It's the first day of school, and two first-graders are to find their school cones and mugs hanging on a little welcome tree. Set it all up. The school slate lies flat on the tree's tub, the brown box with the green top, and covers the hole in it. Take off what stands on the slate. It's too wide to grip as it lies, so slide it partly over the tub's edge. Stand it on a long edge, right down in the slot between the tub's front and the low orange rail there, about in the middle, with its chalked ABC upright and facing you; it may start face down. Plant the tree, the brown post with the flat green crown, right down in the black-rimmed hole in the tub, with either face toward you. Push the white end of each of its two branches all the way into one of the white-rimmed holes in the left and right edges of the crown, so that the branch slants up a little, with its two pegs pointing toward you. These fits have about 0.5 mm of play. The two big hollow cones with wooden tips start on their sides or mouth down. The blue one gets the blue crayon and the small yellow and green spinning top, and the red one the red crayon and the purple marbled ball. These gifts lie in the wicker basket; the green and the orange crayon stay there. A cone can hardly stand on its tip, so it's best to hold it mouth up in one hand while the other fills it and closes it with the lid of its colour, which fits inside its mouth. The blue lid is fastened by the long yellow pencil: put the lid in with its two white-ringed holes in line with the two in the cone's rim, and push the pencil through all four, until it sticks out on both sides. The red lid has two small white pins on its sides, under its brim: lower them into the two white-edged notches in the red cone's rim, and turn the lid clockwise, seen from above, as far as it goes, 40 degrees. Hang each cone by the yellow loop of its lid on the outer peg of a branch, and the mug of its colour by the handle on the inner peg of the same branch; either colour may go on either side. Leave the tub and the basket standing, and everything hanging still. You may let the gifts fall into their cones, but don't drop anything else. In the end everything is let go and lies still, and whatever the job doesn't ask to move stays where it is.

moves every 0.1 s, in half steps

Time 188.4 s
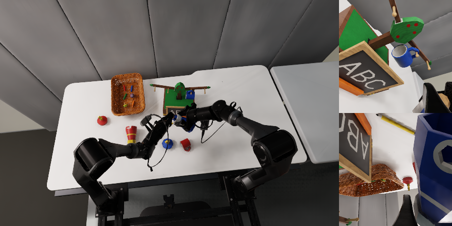C562 R504702351430571513473491404049 L498697355548519586544410496014

R496494504502500502476
R498496502502500500488
R498496502502500500488
R498496502502500500488
R498496502
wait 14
L500502498500502500527
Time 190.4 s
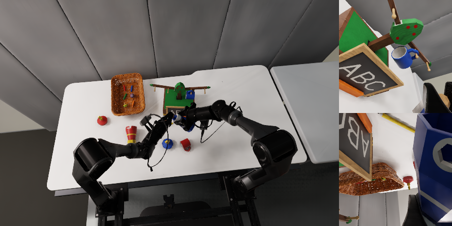C562 R503701351430570513473492404043 L497696356547519586544410496017

L500502498500502500527
L500502498500500500520
R504504498
R504504498
